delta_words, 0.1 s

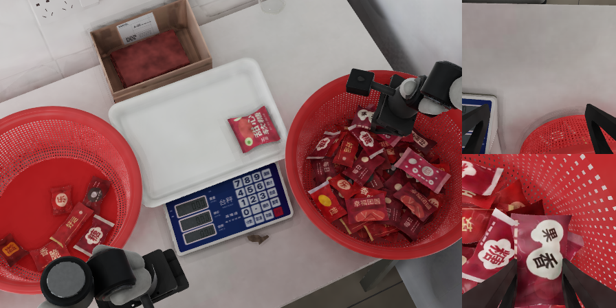R 285 1126 576, -26 96 10, 36 0 93, 38. L -140 1052 226, -2 100 1, -90 -2 -44, 89. Camera 1181, 0 91 41, 100 0 0

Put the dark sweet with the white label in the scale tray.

R right 2 up 1 tipaway 0 close 4 L close 1
